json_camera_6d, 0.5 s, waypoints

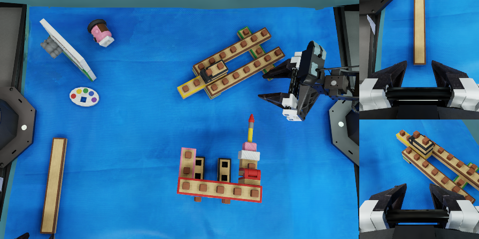R 209 -79 746, -77 -7 63, 27 -94 23, 47. L -304 257 666, 2 -51 86, 100 4 0, 52. Camera 770, 1 -23 -97
{"right": {"position": [0.209, -0.079, 0.746], "rotation": [-0.574, -0.342, -0.744, 0.267, -0.937, 0.225], "gripper": 0.047}, "left": {"position": [-0.304, 0.257, 0.666], "rotation": [0.033, -0.859, -0.511, 0.999, 0.039, -0.001], "gripper": 0.052}}

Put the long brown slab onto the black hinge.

{"right": {"position": [0.209, -0.079, 0.746], "rotation": [-0.573, -0.344, -0.743, 0.267, -0.936, 0.228], "gripper": 0.048}, "left": {"position": [-0.306, 0.255, 0.680], "rotation": [0.039, -0.854, -0.519, 0.999, 0.041, 0.008], "gripper": 0.052}}
